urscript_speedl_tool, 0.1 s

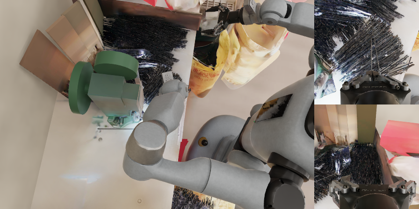R 200 1053 648, -80 56 21, 24 -1 97, 102. L 42 1211 352, -6 97 25, 97 0 22, 3. Camera 1270, 0 97 25, 100 0 0

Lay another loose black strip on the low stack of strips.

speedl(in_tool([0.000, 0.000, 0.000, 0.00, 0.00, 0.00]), a=5) # right
rq_move(0) # right
speedl(in_tool([0.060, 0.000, 0.019, 0.02, 0.08, -0.09]), a=5) # left
rq_move(255) # left
